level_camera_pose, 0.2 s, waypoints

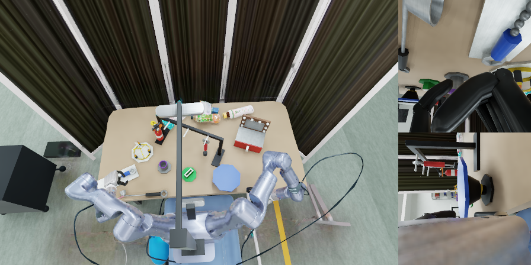R 258 1242 312, -82 16 55, 13 99 -8, 27, tips -10 94 127, -24 111 150, -27 73 96, -43 81 86, -57 79 69. L -449 1249 380, 64 67 37, -54 5 84, 30, tips 20 86 123, 44 110 144, 37 72 85, 53 78 76, 67 77 62. Camera 1331, -1 88 48, 100 1 0
R564810328418516555513599492027t500500500i500500500m500500500r500500500l500500500 L388812345564567537446505584030t500500500i500500500m500500500r500500500l500500500

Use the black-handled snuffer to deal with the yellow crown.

R564810328418516555513599492032 L394814341560574529454502589037
